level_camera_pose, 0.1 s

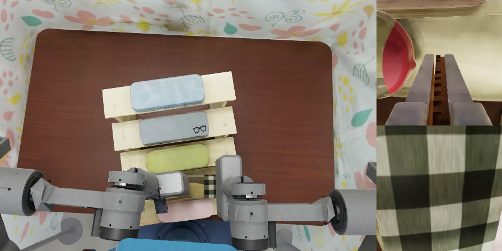R 87 791 -23, -4 100 -2, 1 -2 -100, 68. L -56 770 -31, 15 98 -10, -98 14 -12, 0. Camera 940, 0 98 17, 100 0 0
R522698244496600498501498400068 L486692242515598490402514488000

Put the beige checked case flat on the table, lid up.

R522700244496600498501498400068
